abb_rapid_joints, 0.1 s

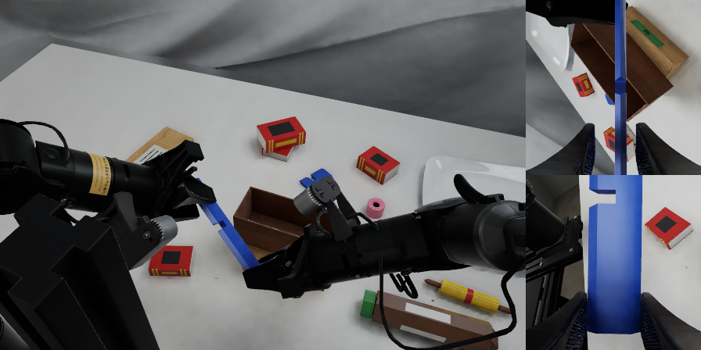R joints 29 99 -41 83 55 -96, 181 11 144, -16 84 -51, 83 -16 -53, 35. L joints -37 58 -30 6 19 97, 211 105 203, 57 -49 -66, -31 62 -73, 27. Camera -100 -86 616, 66 23 -72, 32 -95 0
T_ROB_R: MoveAbsJ [29.0,98.6,-41.3,82.8,55.4,-95.9], vmax, fine, tool0;
T_ROB_R: g_MoveTo 34.8;
T_ROB_L: MoveAbsJ [-36.9,58.2,-30.2,5.9,19.4,97.3], vmax, fine, tool0;
T_ROB_L: g_MoveTo 26.9;

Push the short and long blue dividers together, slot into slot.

T_ROB_R: g_MoveTo 23.9;
T_ROB_L: MoveAbsJ [-36.4,58.9,-30.2,5.1,19.4,98.0], vmax, fine, tool0;
T_ROB_L: g_MoveTo 26.6;
